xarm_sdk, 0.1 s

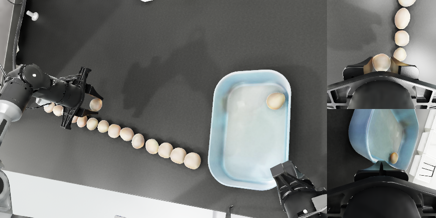R 204 -107 70, 70 41 -59, 50 32 81, 0. L 328 398 79, 0 -1 -100, -97 24 0, 35. Camera 172 -218 693, 19 53 -83, 12 -85 -52
right.set_servo_cartesian([203.5, -107.1, 70.1, 126.0, 1.2, 120.9])
right.set_gripper_position(0)
left.set_servo_cartesian([328.5, 398.3, 78.6, 179.9, -0.5, -103.7])
left.set_gripper_position(352)

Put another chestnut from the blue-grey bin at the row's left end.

right.set_servo_cartesian([203.8, -107.0, 70.1, 125.9, 1.2, 120.8])
left.set_servo_cartesian([329.9, 400.5, 78.6, 180.5, -0.2, -103.6])
left.set_gripper_position(167)
